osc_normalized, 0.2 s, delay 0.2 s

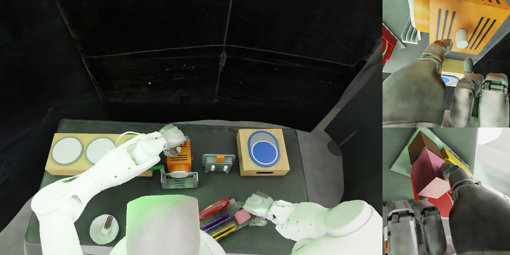R 268 -272 105, -8 14 -99, -87 -49 0, 39, tips -50 -71 199, -49 -122 200, -26 -78 97, -6 -80 91, 13 -87 80. L 513 2 188, 15 -8 -99, 86 -47 17, 34, tips -47 75 196, -46 117 196, -25 78 97, -4 81 92, 15 85 82. Camera 48 -43 1220, 48 0 -88, 4 -100 2

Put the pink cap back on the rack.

[-0.005, -0.001, -0.003, 0.000, 0.000, 0.000, 1.00, 0.000, 0.000, 0.000, 0.000, 0.000, 0.000, 0.000, 0.000, 0.000, 0.000, 0.000, 0.000, 0.000, 0.000, 0.000, 0.000, 0.000, 0.000, 0.000, 0.000, 0.000, 0.24, 0.000, 0.000, 0.000, 0.000, 0.000, 0.000, 0.000, 0.000, 0.000, 0.000, 0.000, 0.000, 0.000, 0.000, 0.000]
